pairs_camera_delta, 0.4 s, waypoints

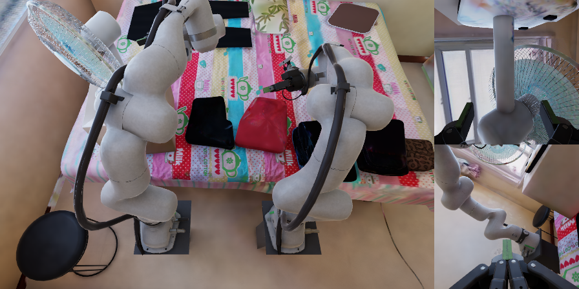R 211 -235 1005, -92 29 -26, -27 0 96, 0. L -309 -361 909, -96 24 12, 16 87 -47, 91. Camera 1133, 1 -45 -89

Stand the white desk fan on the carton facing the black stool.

R: position x=+0 y=+0 z=+0 rotation rx=+0.0 ry=+0.0 rz=-0.1 grip=+1 | L: position x=+25 y=-8 z=+2 rotation rx=+0.1 ry=-0.1 rz=-1.2
